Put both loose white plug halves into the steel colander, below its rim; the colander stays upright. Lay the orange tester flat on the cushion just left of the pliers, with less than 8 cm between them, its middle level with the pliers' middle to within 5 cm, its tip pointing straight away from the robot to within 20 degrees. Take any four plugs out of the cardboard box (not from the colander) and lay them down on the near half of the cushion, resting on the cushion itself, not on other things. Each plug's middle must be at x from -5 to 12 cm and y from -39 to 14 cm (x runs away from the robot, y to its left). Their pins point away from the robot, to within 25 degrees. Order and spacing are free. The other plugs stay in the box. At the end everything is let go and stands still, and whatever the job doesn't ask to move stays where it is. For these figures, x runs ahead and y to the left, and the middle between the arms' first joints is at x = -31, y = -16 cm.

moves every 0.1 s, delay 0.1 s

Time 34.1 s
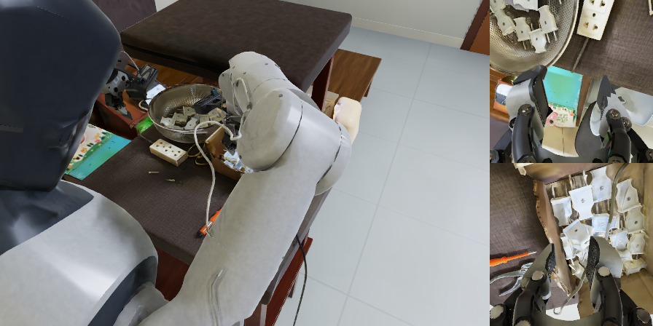C545 R494658418487597522568493573038e514573329 L423647443533593515468526409052e342572387

R495504513500494500500 L489496502
R496505509500496500500 L495498502
R496506508500496500500
R495507507500496500500
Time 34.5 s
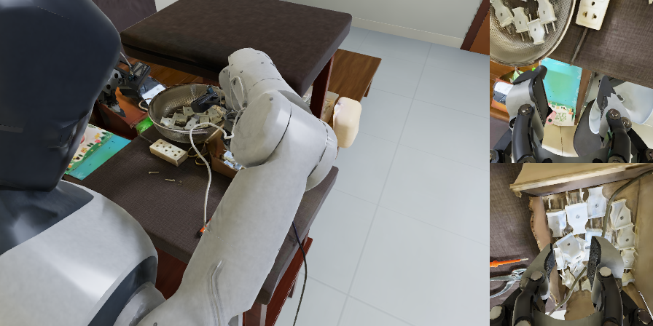C545 R492660422486597520562493578039e512577333 L421646444533593515468526409052e339573386

R496505506
R497504505500498500500
R497504504500497500500
R497504504
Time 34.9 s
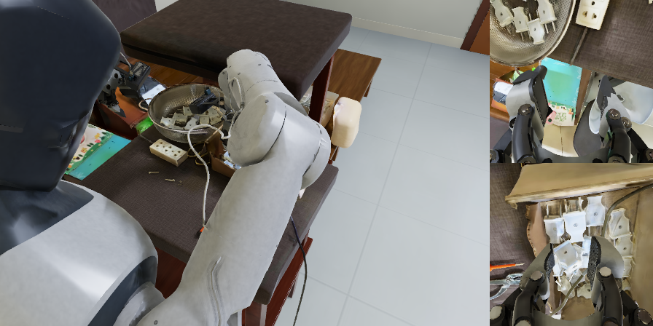C545 R491662424485597520560493580039e511580336 L421646444533593515468526409052e339573386

R497504505500498500500
R498503504e503509504
R498501502e504507502
hold
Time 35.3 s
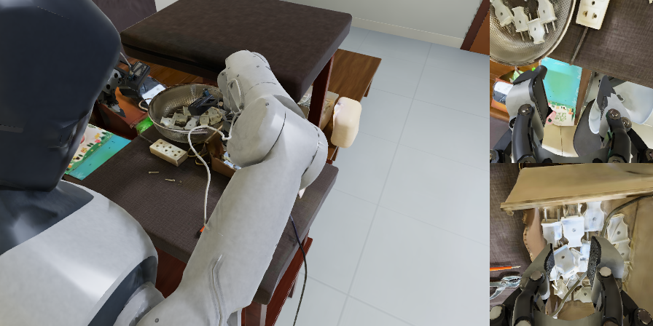C545 R490663425485597519558493581039e511582337 L421646444533593515468526409052e339573386

hold
hold
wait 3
R501510502
R501519504
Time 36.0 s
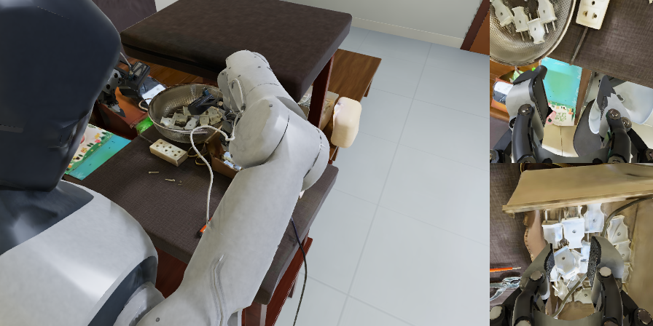C545 R491664426485597520558492581039e512583337 L421646444533593515468526409052e339573386

R499524503
R498523502
R498518501
R499513500e504511503
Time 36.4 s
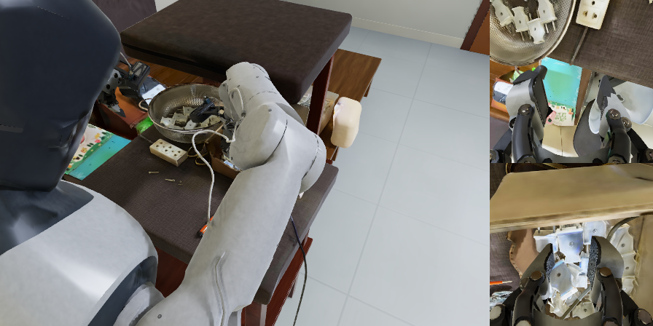C545 R490672427485597520558493581039e512587339 L421646444533593515468526409052e339573386

R499507500500500500477e504508502
R498503500500500501477
R499501500500500501485
R499501500500500501488
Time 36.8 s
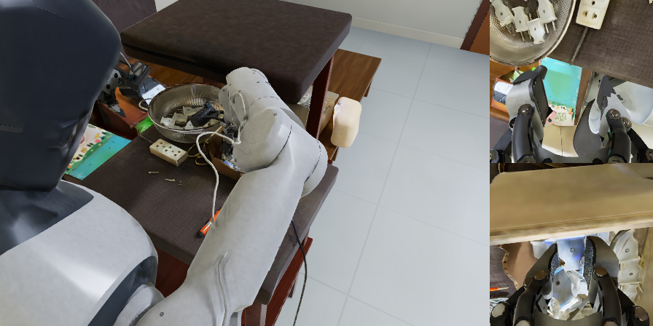C545 R491674427485597520558493581029e513588340 L421646444533593515468526409052e339573386

R500485498499500500488
R501469496499499500488
R501464497501507500490
R501471495500515501490
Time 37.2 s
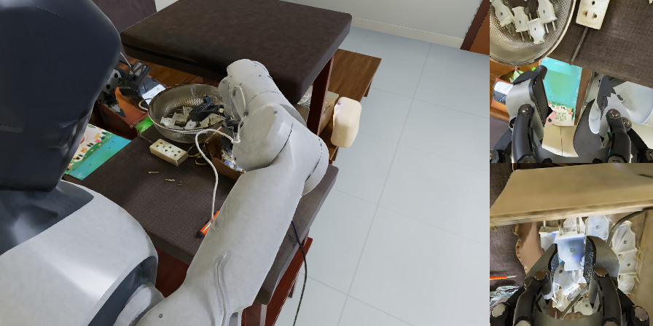C545 R491665426486597520562493578029e513586338 L421646444533593515468526409052e339573386

R499486494499509500490e505493493
R499495498e504499497
R498500499
R499501499
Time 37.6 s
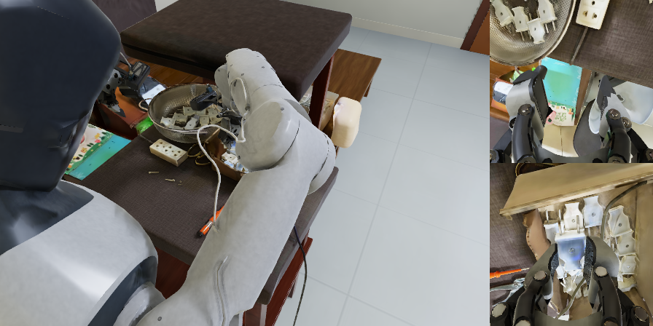C545 R491662425487597520568494573029e514582335 L421646444533593515468526409052e339573386

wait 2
R496496491499509501490
R493491484499517502490
R492490481499518501490
R492493481499518501490
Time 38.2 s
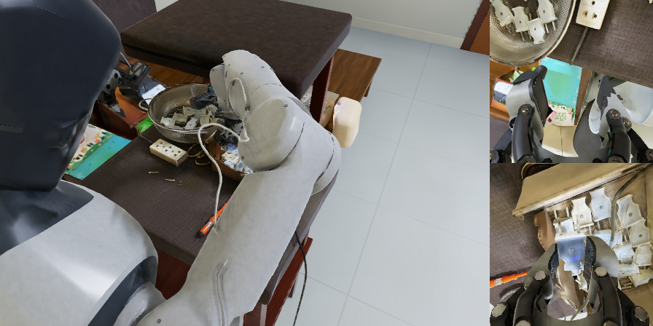C545 R489660420489597521582496558029e515579332 L421646444533593515468526409053e339573386

R491497480499519501490
R491498480500519501490
R491499480500518501490e508493488
R491499480500518501490e509496489
